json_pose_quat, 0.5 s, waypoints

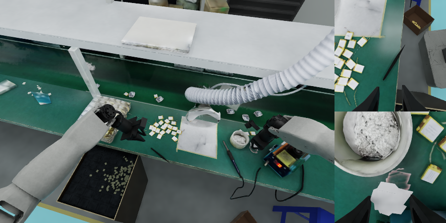R 542 -413 62, 3 2 -100, 60 -80 0, 48. L 515 167 173, -8 -64 -77, -99 13 0, 28. Base. Camera 160 57 860, 59 0 -80, 1 -100 1
{"right": {"position": [0.542, -0.413, 0.062], "rotation": [0.004, -0.949, -0.314, -0.016], "gripper": 0.048}, "left": {"position": [0.515, 0.167, 0.173], "rotation": [0.255, 0.619, -0.707, 0.226], "gripper": 0.028}, "base": [0.000, 0.000, 0.000]}

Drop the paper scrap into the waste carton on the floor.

{"right": {"position": [0.536, -0.399, 0.089], "rotation": [0.010, -0.953, -0.299, -0.036], "gripper": 0.043}, "left": {"rotation": [0.256, 0.618, -0.708, 0.226]}}
